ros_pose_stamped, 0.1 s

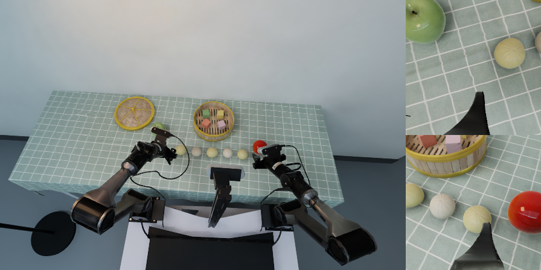R 236 -205 135, 71 30 -63, 37 -93 -2, 63. L 228 218 137, 44 -16 -88, -33 -94 1, 64. Camera -168 43 1024, 48 2 -88, 6 -100 1
right_pose: {position: {x: 0.2364, y: -0.2051, z: 0.1354}, orientation: {x: -0.888, y: -0.166, z: -0.419, w: 0.090}}
right_gripper: {position: 0.0630}
left_pose: {position: {x: 0.2281, y: 0.2178, z: 0.1366}, orientation: {x: 0.957, y: -0.163, z: 0.237, w: 0.043}}
left_gripper: {position: 0.0637}

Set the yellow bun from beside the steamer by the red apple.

right_pose: {position: {x: 0.2348, y: -0.2076, z: 0.1356}, orientation: {x: -0.891, y: -0.166, z: -0.414, w: 0.083}}
right_gripper: {position: 0.0635}
left_pose: {position: {x: 0.2281, y: 0.2178, z: 0.1367}, orientation: {x: 0.957, y: -0.163, z: 0.238, w: 0.044}}
left_gripper: {position: 0.0647}
